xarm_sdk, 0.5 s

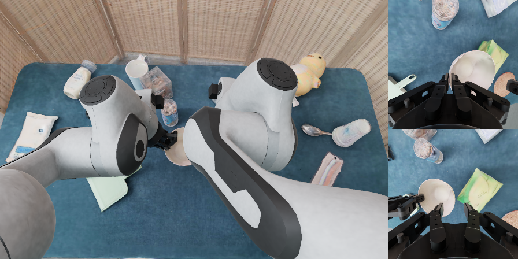R 469 -42 206, -1 25 -97, 6 -97 -25, 43. L 460 86 155, 2 -25 -97, 6 -97 25, 5. Camera 246 -8 838, 37 1 -93, 7 -100 1
right.set_servo_cartesian([469.1, -41.7, 206.3, -165.4, -0.1, 3.4])
right.set_gripper_position(429)
left.set_servo_cartesian([460.3, 85.7, 155.1, 165.5, -0.3, 3.9])
left.set_gripper_position(55)

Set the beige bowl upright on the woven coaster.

right.set_servo_cartesian([467.4, -37.7, 186.2, -165.4, 0.1, 3.4])
right.set_gripper_position(421)
left.set_servo_cartesian([460.8, 85.7, 154.1, 165.5, -0.3, 3.9])
left.set_gripper_position(1)
